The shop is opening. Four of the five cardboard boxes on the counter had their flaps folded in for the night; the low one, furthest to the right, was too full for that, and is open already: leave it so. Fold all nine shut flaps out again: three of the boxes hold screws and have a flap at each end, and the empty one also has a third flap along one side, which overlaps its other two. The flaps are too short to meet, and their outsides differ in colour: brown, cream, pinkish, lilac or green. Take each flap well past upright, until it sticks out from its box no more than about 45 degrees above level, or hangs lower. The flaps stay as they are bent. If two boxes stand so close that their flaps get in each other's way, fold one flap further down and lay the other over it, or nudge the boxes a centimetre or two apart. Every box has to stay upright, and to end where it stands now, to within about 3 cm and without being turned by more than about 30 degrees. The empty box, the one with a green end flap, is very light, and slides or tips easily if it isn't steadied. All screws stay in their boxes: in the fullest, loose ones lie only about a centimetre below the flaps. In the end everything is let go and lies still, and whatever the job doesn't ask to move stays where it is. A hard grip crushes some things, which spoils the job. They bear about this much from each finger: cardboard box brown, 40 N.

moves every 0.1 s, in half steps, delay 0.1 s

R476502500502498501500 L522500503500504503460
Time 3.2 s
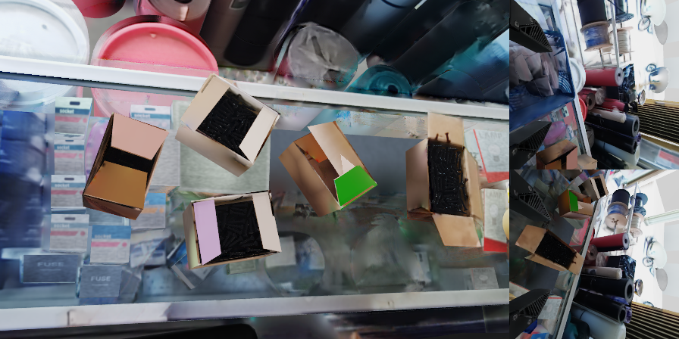C565 R657632296463560571589503545103e631608182 L433633299523560577596497473104e482623203

R452506498503498502500 L545500505502510504460
R421520494508496503500 L576504507505526511460e509494452
R403534488509494504500e470450431 L592506508509536516460e500488437
R390554479508492506500e496422414 L605514503507542522469
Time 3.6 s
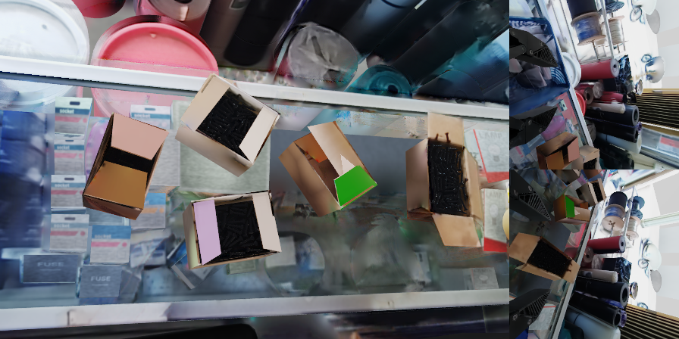C565 R646633296461555574589501546103e625606178 L444632301529558576592504462061e484623198

R388572468504490505500 L614514504507544522480
R384582470504490508500 L622512507509546519491e482482449
R387582480507492507500e497472476 L622512507509544519500e462476449
R390588489507492507500e505494496 L621518502505546521500
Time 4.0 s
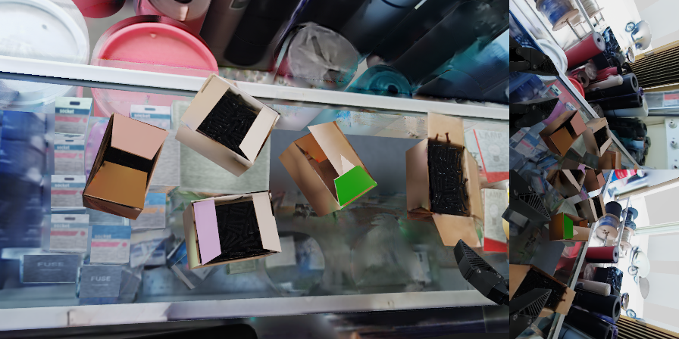C565 R621648293455547576586499551103e623596167 L470633303544558568571523434036e482620189

R394592494505490506500 L626514505506546519500
R409584515505492506500 L622512510508544520500
R424574532505496506500e519540543 L622510510510544521500e446486511
R446554535e537532541 L621508512511544520500e443490526
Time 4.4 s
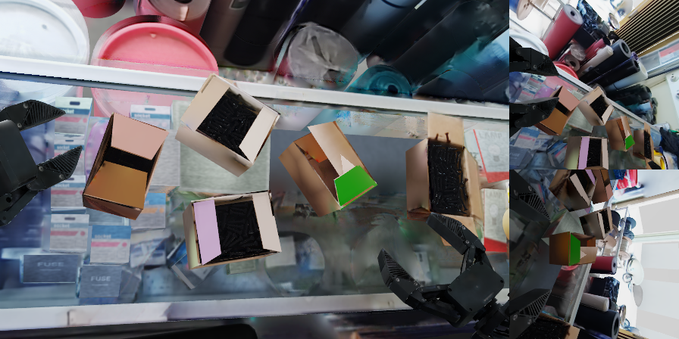C565 R604665296451543576584499555103e623599170 L495636305555562556543536417036e475618188

R462542527 L621510509510546521500
R480518518 L623510513511544520500
R493504510e540496513 L622508514511544520500
Re555486509 L622508514511544520500
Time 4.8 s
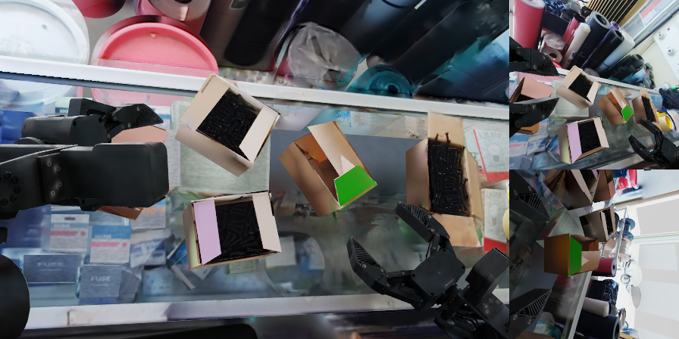C565 R599670300450541576584500555103e628603175 L520639307561568541510546411036e468618199

R497504493 L621506516511544520500
R496504492 L621508516511544520500
R500502497e539488508 L619506518512544518500
Re554484513 L622508517512544518500
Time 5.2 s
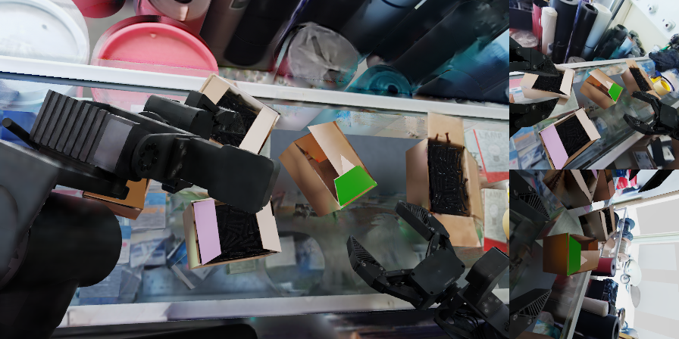C565 R599670299450542576583500555103e633602176 L541642309561574529479550416036e469620215

R496502495 L621510519513544519500
L621510519513544519500
L621512519511542520500
Re538488512 L611514519510540517500
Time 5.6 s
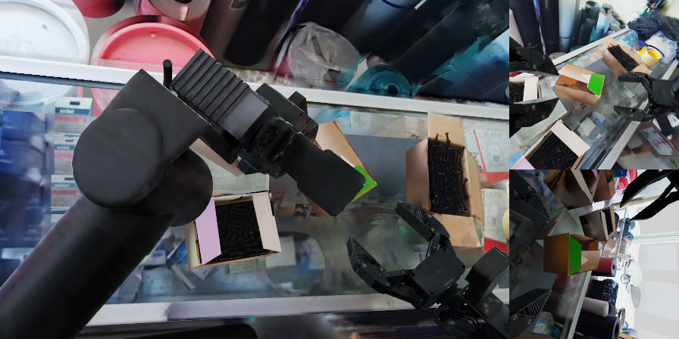C565 R599670299449542575583500556103e639600177 L568647311556582514445550433036e479618237

Re540488513 L601514517511536515500e547460601
L573514514508526513500e529460581
L552510512506522512500
L528504509504510505500
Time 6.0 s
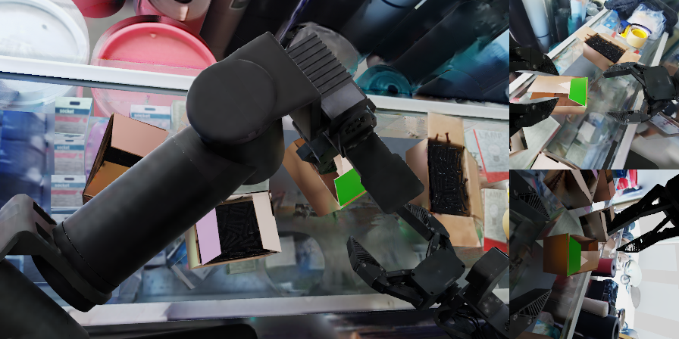C565 R599670299449542575583500556103e642599178 L582650313551586507429547448036e486613252

L512496504
hold
hold
hold
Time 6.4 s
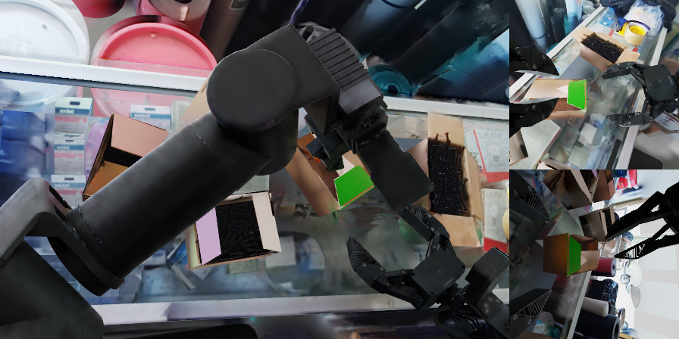C565 R599670299449542575583500556103e642599178 L585651314551586507427547450036e488611255

hold
hold
R491516509
R480530518500504500500
R472528537
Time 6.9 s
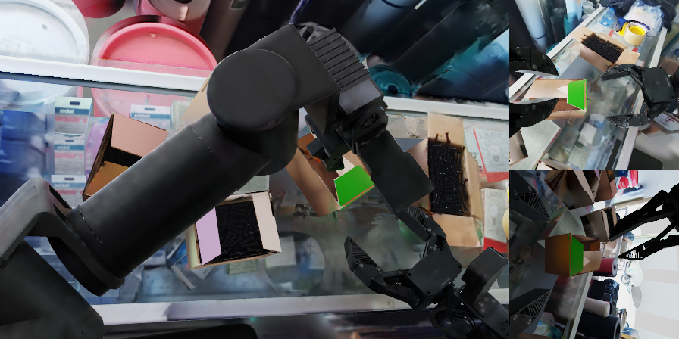C565 R597674300451543576584500555103e642601180 L585650314551586507427547450036e488611255

R468522546
R473516545e503528541
R478512536e506522536
R485508521500498500465
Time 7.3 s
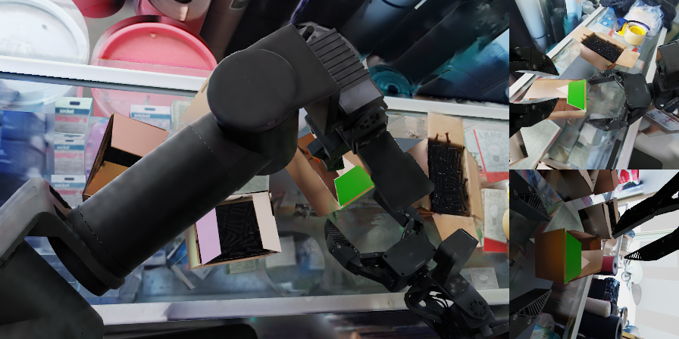C565 R593678307451542576584500554103e640606185 L585650314551586507427547450036e488611255

R491504516500498500465
R495502511500500500471
R495500507502500501487
R498500503502500501494
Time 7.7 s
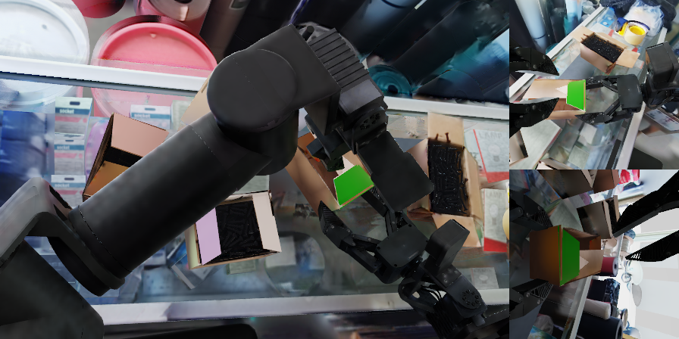C565 R591679309451542576584500554075e640608188 L585650314551586507427547450036e488611255

R499500502500500500494e510498507
R499500502500500500494e510498507
R499500502500498500504
hold
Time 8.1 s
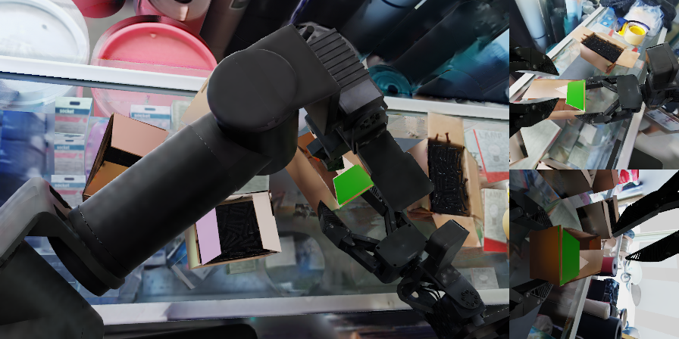C565 R591679309450542576584500555075e641607189 L585650314551586507427547450036e488611255

hold
hold
hold
hold
hold
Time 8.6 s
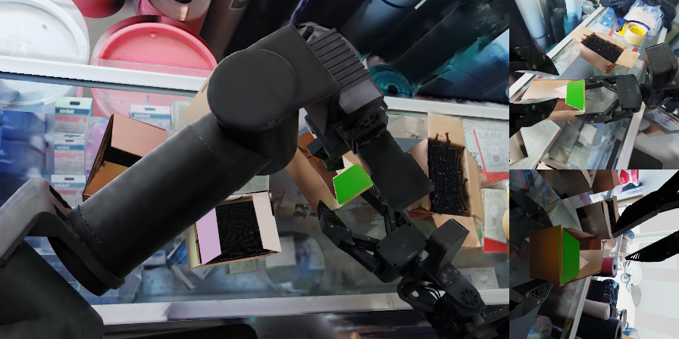C565 R591679310450542576584500555075e641608189 L585650314551586507427547450036e489611255

hold
L502524501502502501500
L504550501
L504556501
L506550502e495490514
L510544502e496486519
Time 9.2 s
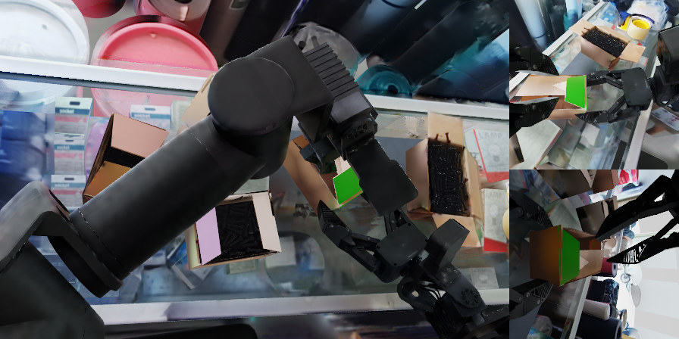C565 R591679310450542576584500555075e641608189 L586658314551586507427548451036e489611255

L504542508
L509530511
L518520510
L516500509
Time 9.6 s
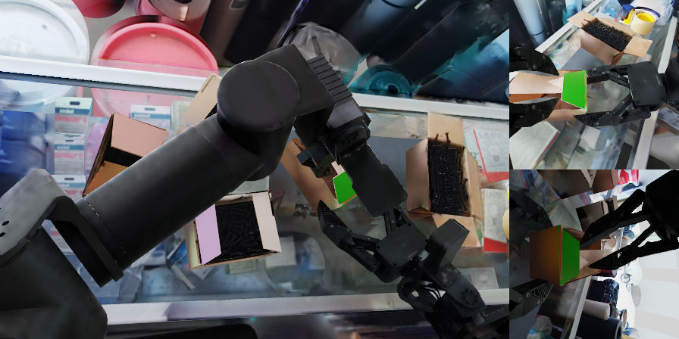C565 R591679310450542576584500555075e641608189 L589666317550586507427547451036e490609258

L509488504e497482522
L510472507e493478527
L512462511
L527456521
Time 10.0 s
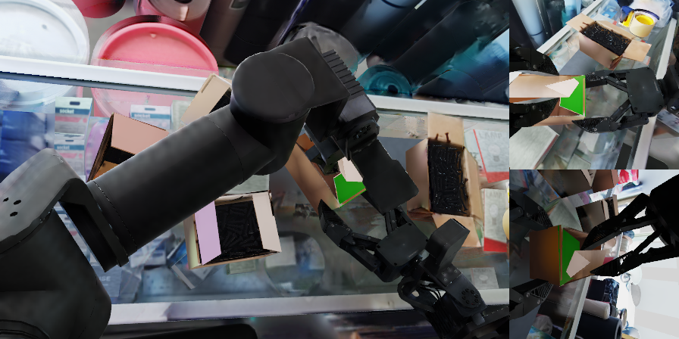C565 R591679310450542576584500554075e641608189 L590663317550586507426546451036e491606261

L542452527
L541466529502500494500
L534482524503502492500e513472526
L527500521506500492500e502478521
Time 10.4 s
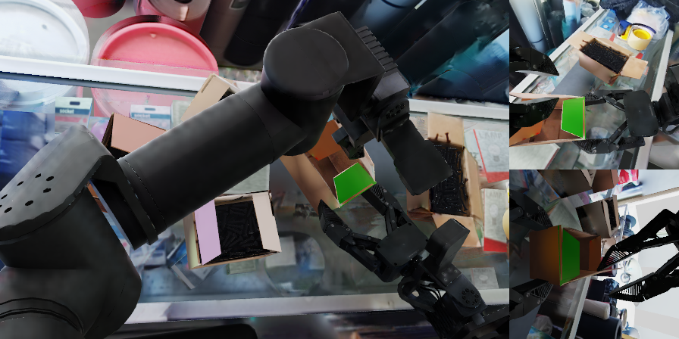C565 R591679310450542576584500555075e641608189 L599656322553584507428550452036e496603266

L524508522510500490500
L518516513508500489500
L511522508508500489500
L507524500506500487500
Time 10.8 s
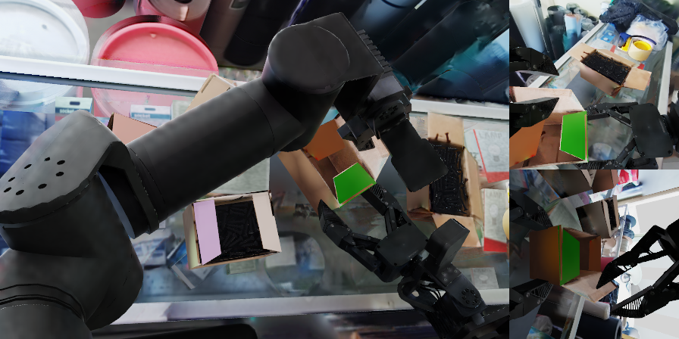C565 R591679310450542576584500555075e641608189 L603657326559579513432558455036e496601267

L500524497506500487500e478502497
L493502495510506500500e474490509
L485480497514512512500
L490462498526524518500
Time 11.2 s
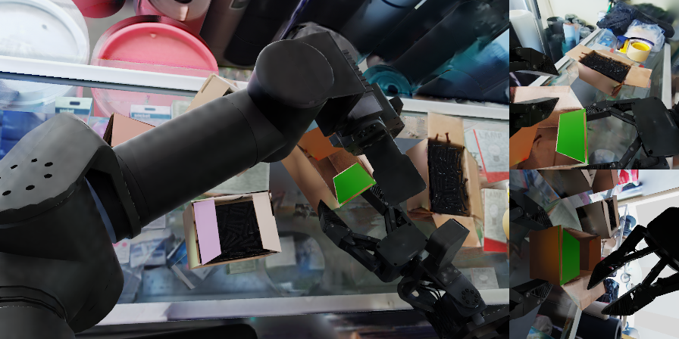C565 R591679310450542576584500555075e641608189 L603659325563576516433564461036e492600267

L483466496537532528500
L480470493544538535500
L480474493547542538500
L479480492547544538500
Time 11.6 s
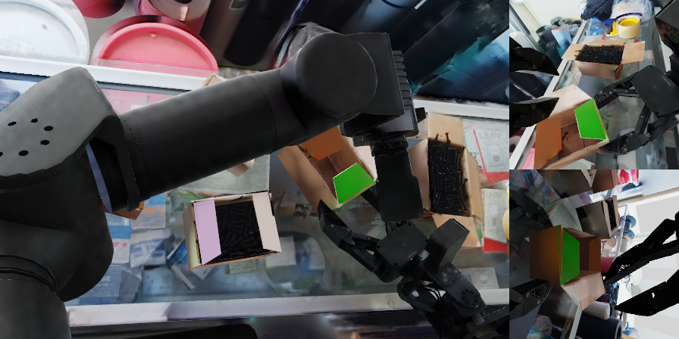C565 R591679310450542576584500555075e641608189 L600653324551583524415553496036e491594273

L479484495547544538500
L479488495547544538500
L481490492550544537500
L481492489548544536500
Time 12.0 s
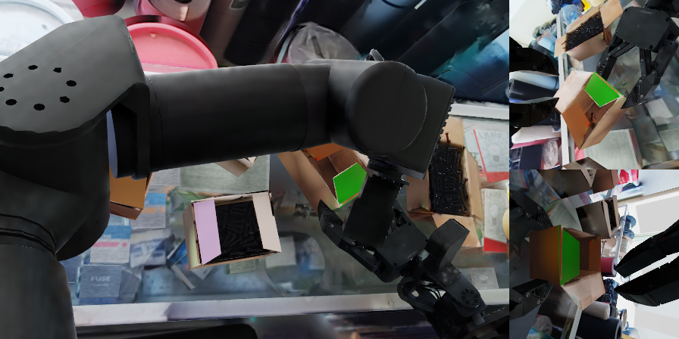C565 R591679310450542576584500555075e641608189 L595650323538584540410522538036e491585278

L480496486547544538500
L480498491549542539500
L482500490546544539500
L484502489541540536500
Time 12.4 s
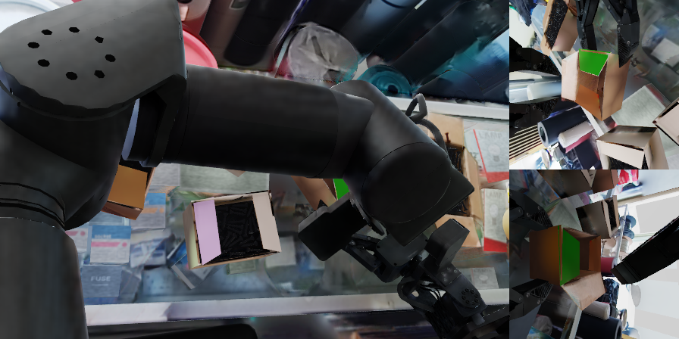C565 R591679310450542576584500555075e641608189 L591650320530575559430475567036e493577282

L486502492540536530500
L490506490530528523500e508504499
L490506493521520519500e505512496
L499504492509510509500
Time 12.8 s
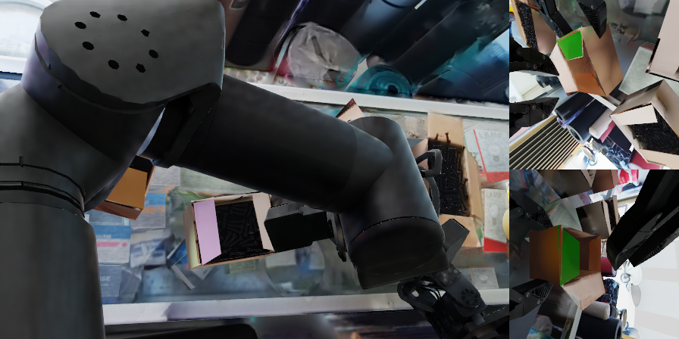C565 R591679310450542576584500555075e641608189 L588651320531566569450450571036e495574283

L502502494
L500502497
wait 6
L496518502
L492536504
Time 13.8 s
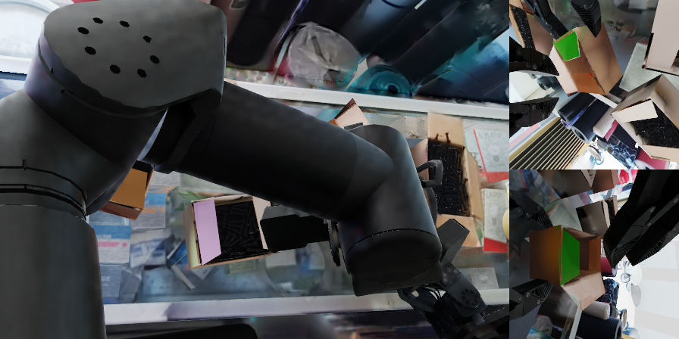C565 R591679310450542576584500555075e641608189 L588651319532564570454446571036e495576282

L489548505
L490548508e495542482
L489546512e492542480
L488548511
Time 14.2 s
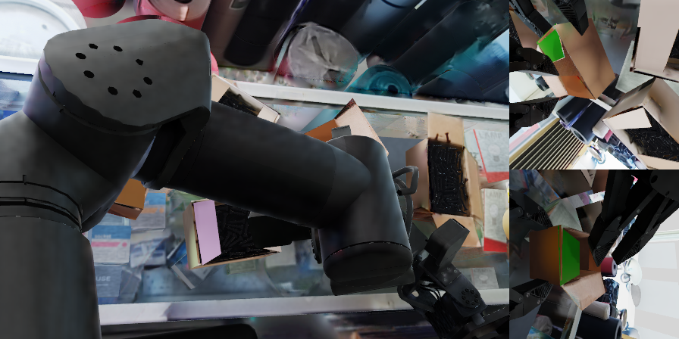C565 R591679310450542576584500555075e641608189 L587659321532564570454446571036e494580281

L487534515
L483524517
L486506512
L491492509e490512493
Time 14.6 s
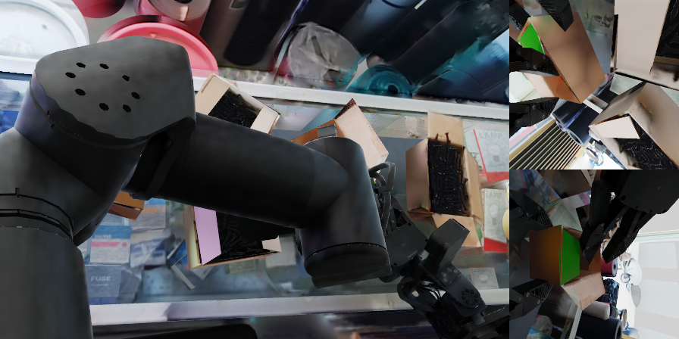C565 R591679310450542576584500555075e641608189 L584665324532565569454447571036e492584279

L491472513e486506495
L490460518
L480456532
L473454545
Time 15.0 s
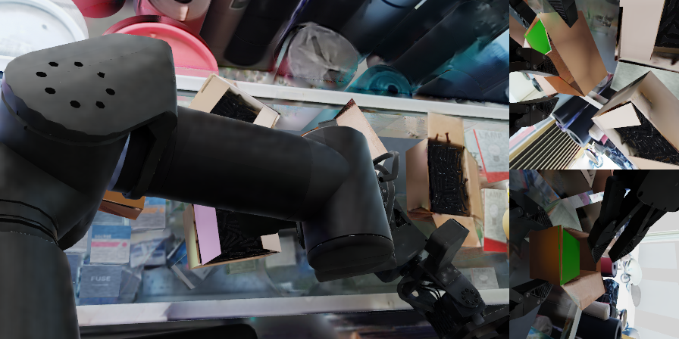C565 R591679310450542576584500555075e641608189 L583661325532566568454447572036e490583279

L473468545498496496500
L477482540493496493500
L476496537487498491500
L474504540484498489500
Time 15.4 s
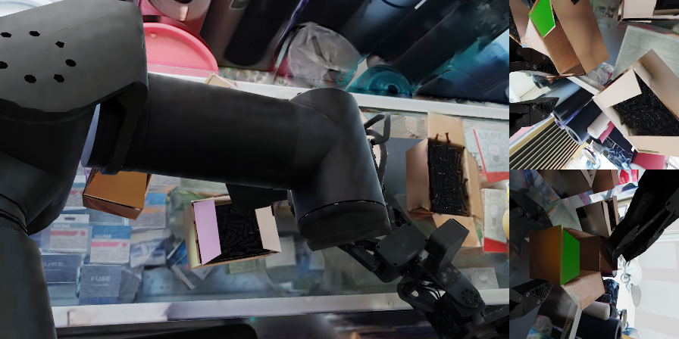C565 R591679310450542576584500555075e641608189 L579657331534568565452452574036e485579280

L475510539483498486500e466500493
L476514534482498487500e470506491
L481518523480496486500
L489516516480496486500
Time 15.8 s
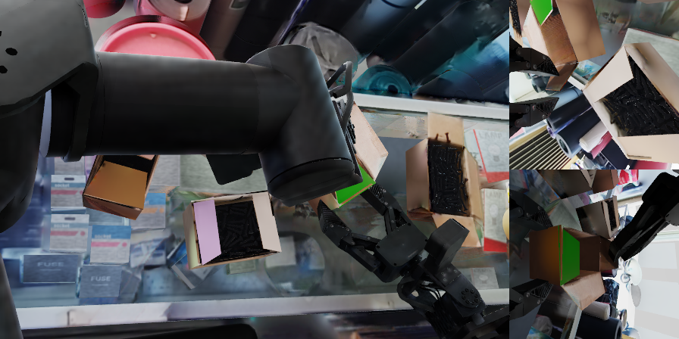C565 R591679310450542576584500555075e641608189 L575659337540573556449468579036e479578279

L497488505485498490500
L503460495490498493500
L523440477480500483500
L534434462468500475500
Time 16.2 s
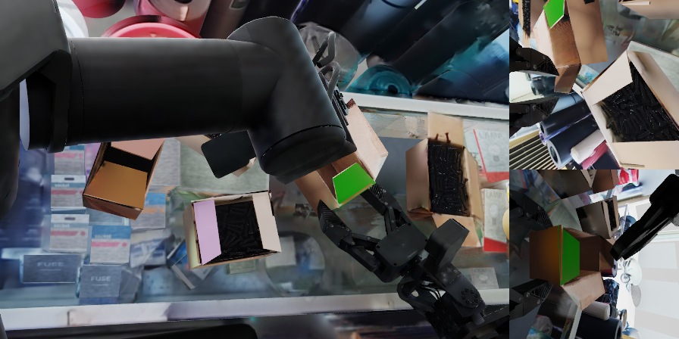C565 R591679310450542576584500555075e641608189 L577656334547576544446486583036e476577279

L540450450459498471500
L548468441454498468500
L544492441457498470500
L539506444461498472500
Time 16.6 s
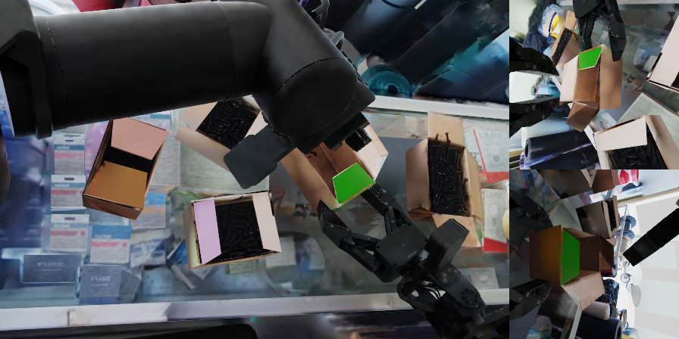C565 R591679310450542576584500555075e641608189 L586649321564574520447524581036e475577278

L530514457469498478500
L522516472477498484500
L513508485487498491500
L507502497
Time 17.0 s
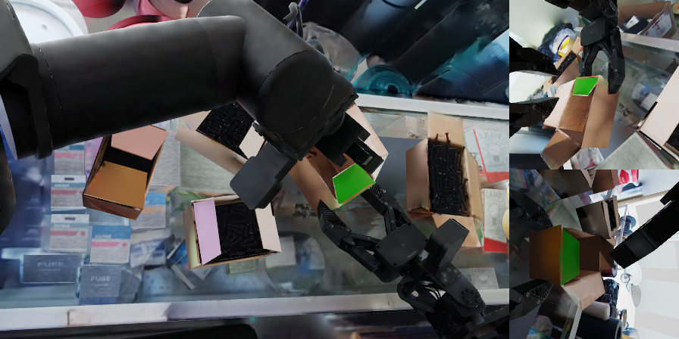C565 R591679310450542576584500555075e641608189 L591652314572569508450543575036e475581277

L505496503
L503494502
L503494502
L503496502
